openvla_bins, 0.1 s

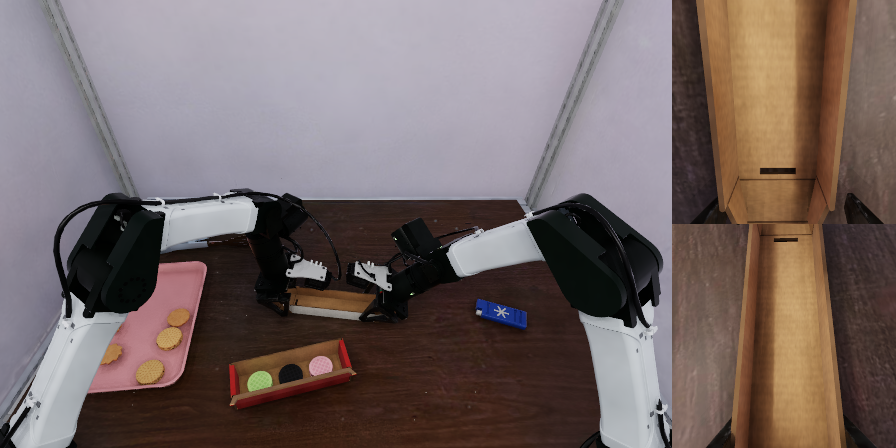R 63 178 806, -69 51 52, 10 -63 77, 53. L -106 161 815, 18 79 59, -12 61 -78, 71. Camera 665, 0 -77 -64

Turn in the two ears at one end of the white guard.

128 128 128 128 128 128 134 129 129 128 128 129 129 140
